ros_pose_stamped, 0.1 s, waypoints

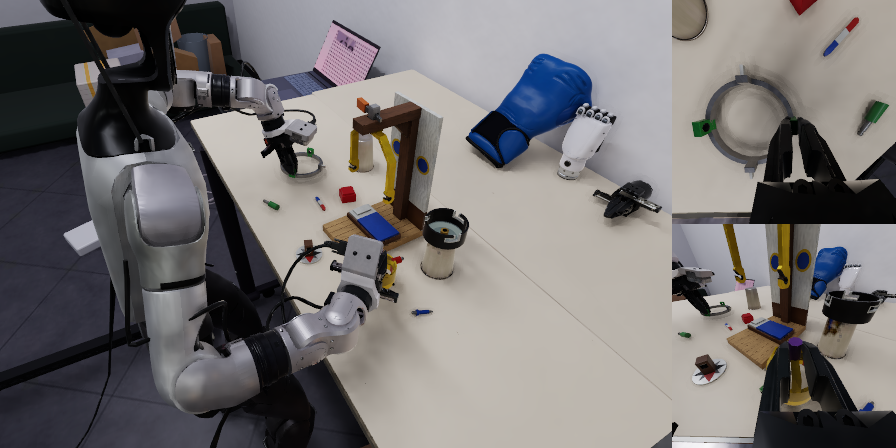R 290 -134 83, 76 64 -10, 64 -77 0, 15. L 298 237 34, 20 -26 -94, -78 -62 0, 8. Camera -11 -546 585, 36 67 -65, 88 -48 -1
right_pose: {position: {x: 0.2902, y: -0.1344, z: 0.0828}, orientation: {x: -0.696, y: -0.252, z: -0.632, w: 0.229}}
right_gripper: {position: 0.0145}
left_pose: {position: {x: 0.2982, y: 0.2369, z: 0.0344}, orientation: {x: 0.888, y: -0.428, z: 0.150, w: 0.073}}
left_gripper: {position: 0.0081}

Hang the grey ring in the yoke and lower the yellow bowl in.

right_pose: {position: {x: 0.2911, y: -0.1361, z: 0.0847}, orientation: {x: -0.696, y: -0.255, z: -0.632, w: 0.228}}
right_gripper: {position: 0.0000}
left_pose: {position: {x: 0.3015, y: 0.2366, z: 0.0389}, orientation: {x: 0.889, y: -0.425, z: 0.156, w: 0.071}}
left_gripper: {position: 0.0000}
